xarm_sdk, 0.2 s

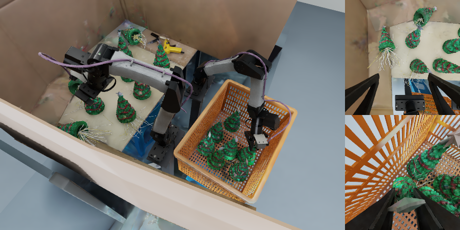R -414 -23 -93, -30 54 -79, 86 51 3, 33. L 278 259 301, 44 -1 -90, 1 -100 1, 90. Camera -235 586 968, 24 -48 -85, -89 -45 0
right.set_servo_cartesian([-414.1, -23.0, -93.3, 178.2, -38.1, 122.0])
right.set_gripper_position(309)
left.set_servo_cartesian([277.6, 258.5, 300.8, 179.4, -26.3, 0.6])
left.set_gripper_position(850)

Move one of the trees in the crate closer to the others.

right.set_servo_cartesian([-417.1, -20.0, -88.3, 179.1, -38.6, 120.9])
right.set_gripper_position(0)
left.set_servo_cartesian([277.6, 258.5, 300.9, 179.4, -26.3, 0.6])
